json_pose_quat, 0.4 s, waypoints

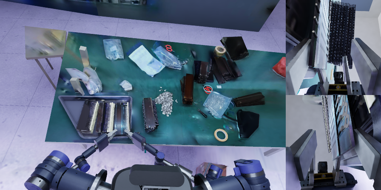R 399 164 86, 57 81 -16, -13 -11 -99, 38. L 395 246 94, 72 -68 -14, 12 -8 99, 38. Camera -99 46 1339, 56 1 -83, 4 -100 2
{"right": {"position": [0.399, 0.164, 0.086], "rotation": [0.621, -0.722, 0.245, -0.183], "gripper": 0.038}, "left": {"position": [0.395, 0.246, 0.094], "rotation": [0.605, 0.689, 0.309, 0.251], "gripper": 0.038}}

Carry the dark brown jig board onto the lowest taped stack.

{"right": {"position": [0.392, 0.145, 0.086], "rotation": [0.609, -0.733, 0.229, -0.195], "gripper": 0.044}, "left": {"position": [0.381, 0.258, 0.093], "rotation": [0.590, 0.702, 0.304, 0.258], "gripper": 0.044}}
